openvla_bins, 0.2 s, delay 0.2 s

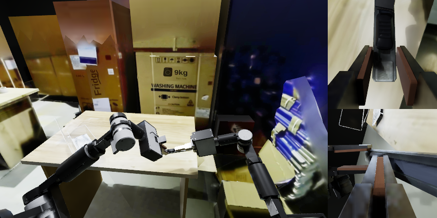R 65 183 717, -95 24 21, 32 68 66, 0. L 4 188 705, 52 51 69, 23 69 -69, 20. Base. Camera 601, -1 -90 -44

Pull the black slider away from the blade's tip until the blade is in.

127 128 128 128 128 128 0 128 128 128 128 128 128 0 128 128 128
